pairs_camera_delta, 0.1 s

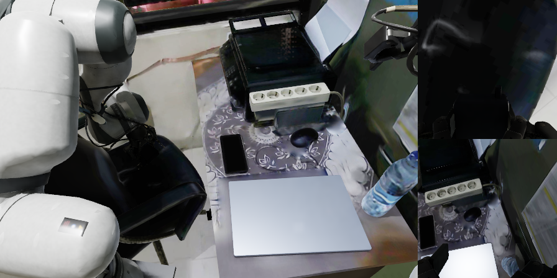R 333 -125 474, 15 19 97, 98 9 -17, 89. L -248 60 1094, 16 67 72, 61 -64 46, 65. Camera 712, -9 -66 -75

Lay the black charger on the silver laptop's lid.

R: position x=+0 y=+0 z=+0 | L: position x=+20 y=-27 z=-81 rotation rx=-1.3 ry=+2.6 rz=+2.9 grip=-25
